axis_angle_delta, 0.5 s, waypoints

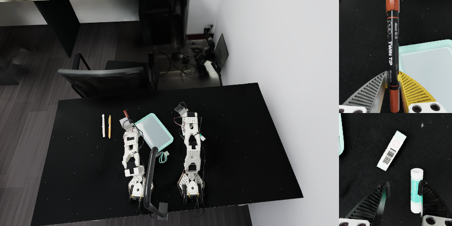R 250 -126 76, 10 0 -100, 63 -77 6, 31. L 251 150 76, 70 9 -71, 34 -91 22, 9. Camera -181 -29 976, 50 0 -87, -3 -100 -2

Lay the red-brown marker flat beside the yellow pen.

right position: -0.3 -3.4 -3.1; rotation: -0.04 0.80 0.60 5.0; gripper: 3.3
left position: 1.3 10.1 -2.6; rotation: 0.32 0.84 -0.44 33.3; gripper: 0.0
